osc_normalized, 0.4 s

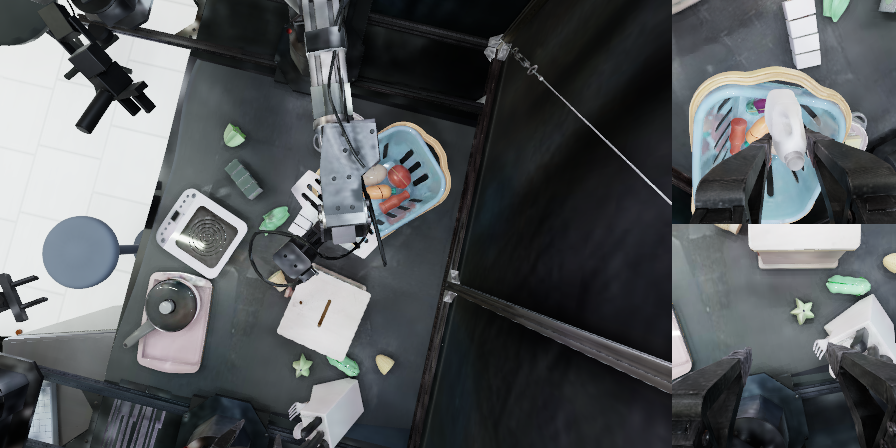R 95 -295 234, 7 41 -91, 99 -16 0, 57. L 134 95 194, -8 7 -99, -86 50 11, 23. Camera 145 48 758, -1 4 -100, 97 23 0

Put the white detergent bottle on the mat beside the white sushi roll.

[0.000, 0.000, 0.000, 0.000, 0.000, 0.000, -1.00, -0.126, -0.289, -0.340, -0.019, -0.086, 0.329, 1.00]
